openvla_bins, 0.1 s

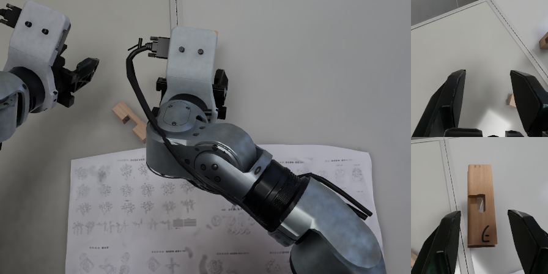R -6 -81 656, 14 -53 84, 99 15 -7, 41. L -163 -102 655, 34 -45 83, 90 42 -14, 42. Camera 708, 0 -31 -95

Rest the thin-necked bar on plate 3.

124 130 125 128 124 114 133 128 128 128 128 128 128 132
